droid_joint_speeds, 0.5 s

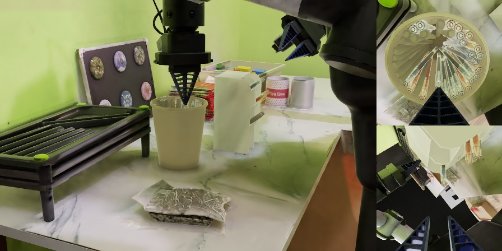R joints 22 -70 -39 -121 -141 75 -36, 250 -219 242, 25 86 -45, -58 -23 -78, 27. L joints -111 38 -80 -76 107 89 63, 394 24 158, 0 0 -100, -61 -79 0, 0. Camera -77 886 383, 45 -85 -28, -88 -47 1

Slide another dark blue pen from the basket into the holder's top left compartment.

[0.00, 0.00, 0.00, 0.00, 0.00, 0.00, 0.00, 0.73, -0.06, 0.02, 0.03, 0.03, 0.05, 0.07, 0.02, 1.00]
